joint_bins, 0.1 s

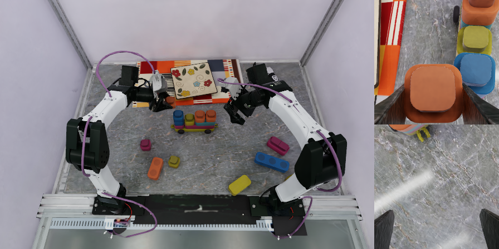R joints 16 91 78 -50 -22 -37, 329 -159 159, 29 49 -82, 86 -51 0, 74. L joints -9 100 74 -25 61 54, 385 108 162, 16 -91 -38, -99 -13 -10, 42. Camera -167 8 951, 49 3 -87, 1 -100 -3

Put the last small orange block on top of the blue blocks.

128 128 128 128 128 128 220 128 128 128 128 128 128 70
